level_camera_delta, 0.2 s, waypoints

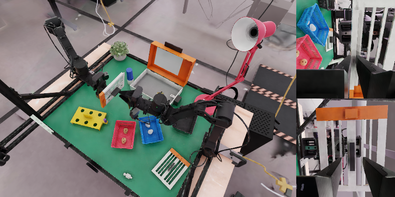R -122 647 455, -91 -16 37, 14 -99 -8, 30. L -186 692 488, 81 18 -55, 15 -98 -10, 7. Camera 914, 0 83 55, 100 0 0

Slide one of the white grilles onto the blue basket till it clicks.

R491497504500500500501 L500500500500500500493
